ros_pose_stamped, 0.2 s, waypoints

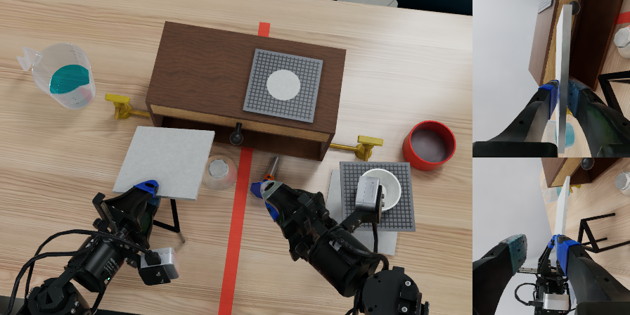R 247 -44 220, 60 72 -35, -23 -26 -94, 25. L 249 112 151, 90 -37 -24, -32 -18 -93, 6. Camera 66 -31 899, 31 5 -95, 16 -99 0
right_pose: {position: {x: 0.2474, y: -0.0437, z: 0.2200}, orientation: {x: -0.771, y: 0.280, z: -0.193, w: 0.538}}
right_gripper: {position: 0.0248}
left_pose: {position: {x: 0.2492, y: 0.1118, z: 0.1513}, orientation: {x: -0.528, y: 0.583, z: -0.557, w: 0.268}}
left_gripper: {position: 0.0058}

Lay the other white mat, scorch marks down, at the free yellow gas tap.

right_gripper: {position: 0.0261}
left_pose: {position: {x: 0.2545, y: 0.1681, z: 0.1205}, orientation: {x: -0.529, y: 0.623, z: -0.513, w: 0.260}}
left_gripper: {position: 0.0000}
